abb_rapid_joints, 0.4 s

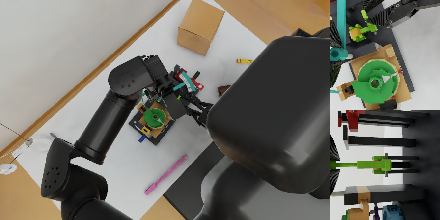R joints -19 -35 108 -90 151 37 79, 259 -79 172, 93 13 -34, -13 99 0, 14. L joints -54 22 -81 -96 -42 -31 -86, 313 -20 217, 2 0 -100, 24 97 0, 20. Camera 140 119 1049, 14 -14 -98, -70 -71 0
T_ROB_R: MoveAbsJ [-19.3,-34.5,108.1,-89.7,150.6,37.3,79.1], vmax, fine, tool0;
T_ROB_R: g_MoveTo 14.1;
T_ROB_L: MoveAbsJ [-53.7,21.7,-81.5,-95.9,-41.9,-31.1,-85.6], vmax, fine, tool0;
T_ROB_L: g_MoveTo 19.9;

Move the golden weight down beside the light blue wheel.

T_ROB_R: g_MoveTo 0.0;
T_ROB_L: MoveAbsJ [-54.7,21.7,-83.5,-95.0,-42.3,-30.6,-83.8], vmax, fine, tool0;
T_ROB_L: g_MoveTo 0.8;
